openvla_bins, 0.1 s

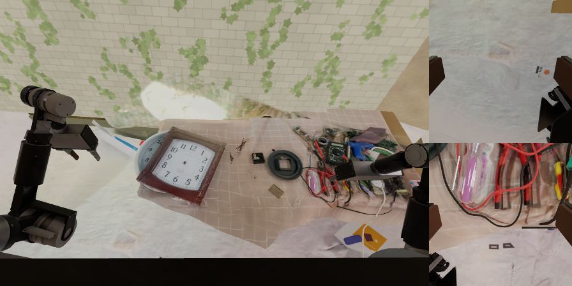R 462 127 733, 1 34 94, 100 -2 0, 74. L -482 54 771, -3 60 80, 100 4 1, 74. Base. Camera 807, 1 -60 -80

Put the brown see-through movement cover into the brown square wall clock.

128 128 128 128 128 128 255 128 128 128 128 128 128 255 130 131 130
